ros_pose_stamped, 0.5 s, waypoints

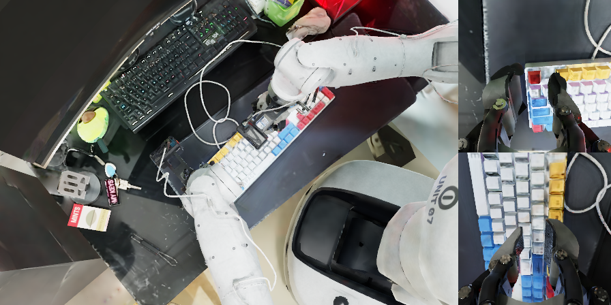R 415 -118 64, 16 41 -90, 94 -35 1, 23. L 511 46 65, 29 -21 -93, -40 -91 9, 26. Camera 379 167 1120, 7 -19 -98, -92 -39 0
right_pose: {position: {x: 0.4149, y: -0.1182, z: 0.0643}, orientation: {x: -0.800, y: -0.555, z: -0.189, w: 0.127}}
right_gripper: {position: 0.0227}
left_pose: {position: {x: 0.5113, y: 0.0460, z: 0.0651}, orientation: {x: 0.964, y: -0.194, z: 0.166, w: 0.078}}
left_gripper: {position: 0.0259}

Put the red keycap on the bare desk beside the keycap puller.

right_pose: {position: {x: 0.4110, y: -0.1185, z: 0.0469}, orientation: {x: -0.801, y: -0.555, z: -0.186, w: 0.128}}
right_gripper: {position: 0.0225}
left_pose: {position: {x: 0.5078, y: 0.0465, z: 0.0407}, orientation: {x: 0.964, y: -0.194, z: 0.163, w: 0.078}}
left_gripper: {position: 0.0264}
